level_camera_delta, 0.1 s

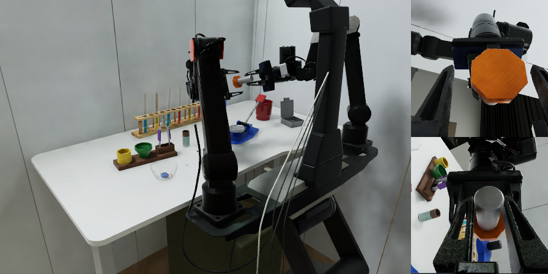R 153 230 1076, -90 3 -44, -19 -93 31, 24. L 118 247 1096, 86 -1 50, -20 -92 33, 67. Camera 501, 0 39 92, 100 0 0

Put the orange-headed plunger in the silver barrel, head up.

R500500500500500500488 L500499501500499500463
